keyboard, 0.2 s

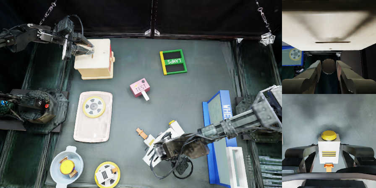R 49 759 70, -14 98 12, -69 -1 -73, 40. L -213 632 448, 86 52 4, -3 -1 100, 23. Camera 784, -1 93 36, 100 1 0

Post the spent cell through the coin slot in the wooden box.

R> x40 L> a2 f2 x23
